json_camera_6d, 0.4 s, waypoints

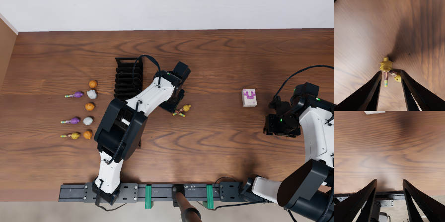R 392 75 795, 1 34 94, 99 10 -4, 50. L 26 -27 906, 10 26 96, 51 -84 18, 39. Camera 899, -1 -34 -94
{"right": {"position": [0.392, 0.075, 0.795], "rotation": [0.109, -0.935, 0.338, 0.994, 0.100, -0.044], "gripper": 0.050}, "left": {"position": [0.026, -0.027, 0.906], "rotation": [-0.855, -0.469, 0.220, 0.508, -0.843, 0.177], "gripper": 0.039}}

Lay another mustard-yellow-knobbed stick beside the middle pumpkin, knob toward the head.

{"right": {"position": [0.392, 0.074, 0.795], "rotation": [0.109, -0.935, 0.338, 0.994, 0.100, -0.043], "gripper": 0.050}, "left": {"position": [0.024, -0.009, 0.938], "rotation": [-0.842, -0.491, 0.224, 0.535, -0.815, 0.222], "gripper": 0.039}}
